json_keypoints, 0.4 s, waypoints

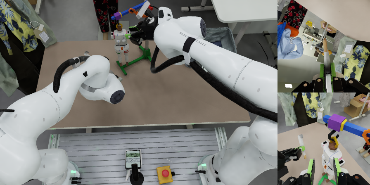R 532 16 366, 42 78 -46, 89 -45 3, 40. L 514 207 185, 83 38 -41, -55 69 -47, 12. Camera -140 -8 1093, 45 -1 -89, -4 -100 -1
{"right": {"points": [482.4, -78.1, 421.1, 505.5, 29.6, 364.8, 559.0, 2.4, 366.8]}, "left": {"points": [414.5, 161.6, 234.2, 505.1, 218.4, 177.4, 522.7, 196.2, 192.4]}}

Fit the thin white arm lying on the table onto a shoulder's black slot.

{"left": {"points": [445.0, 143.7, 262.4, 560.3, 175.2, 247.6, 564.3, 155.8, 250.8]}}
